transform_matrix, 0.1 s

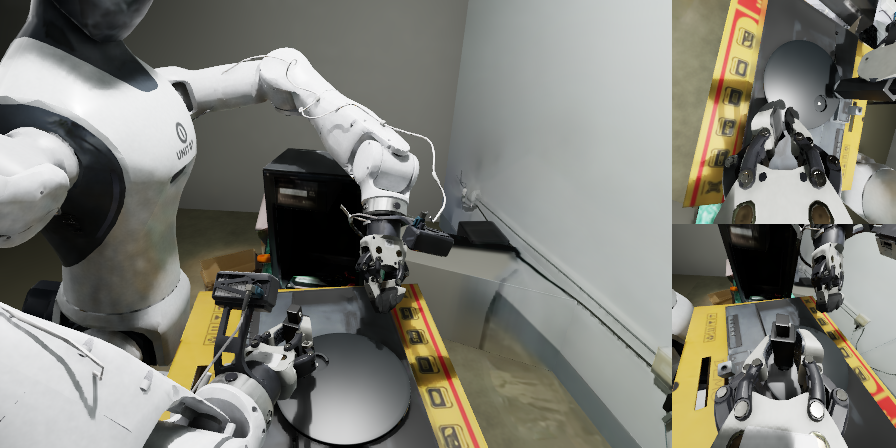R 354 -250 258, 23 95 -20, 97 -21 12, 31. L 478 -155 230, -3 -70 -71, -88 -32 35, 0. Camera 430 -667 639, -4 89 -45, 100 5 0
right matrix: -0.075 0.969 0.233 0.354 0.220 -0.212 0.952 -0.250 0.973 0.123 -0.197 0.258; gripper: 0.031
left matrix: 0.477 -0.878 -0.032 0.478 -0.637 -0.320 -0.701 -0.155 0.606 0.355 -0.712 0.230; gripper: 0.000

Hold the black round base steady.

right matrix: -0.105 0.965 0.239 0.358 0.188 -0.217 0.958 -0.248 0.976 0.146 -0.159 0.259; gripper: 0.000
left matrix: 0.470 -0.882 -0.027 0.481 -0.643 -0.321 -0.695 -0.156 0.605 0.344 -0.718 0.225
